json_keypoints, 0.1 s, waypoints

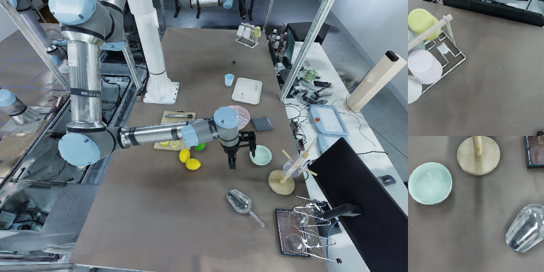R 534 -745 275, 22 3 -97, 0 -100 -3, 76. L 658 724 311, 19 -4 -98, 19 -98 7, 76. Camera 418 -1145 1008, -3 58 -81, 100 7 1
{"right": {"points": [507.2, -748.2, 391.8, 533.8, -696.7, 276.1, 533.8, -793.1, 273.4]}, "left": {"points": [635.0, 728.5, 428.6, 667.1, 677.0, 314.4, 649.0, 771.5, 307.4]}}

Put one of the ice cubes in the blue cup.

{"right": {"points": [507.2, -748.2, 391.8, 533.8, -713.1, 275.7, 533.8, -776.7, 273.9]}, "left": {"points": [635.0, 728.5, 428.6, 662.7, 699.9, 312.7, 653.4, 748.6, 309.1]}}
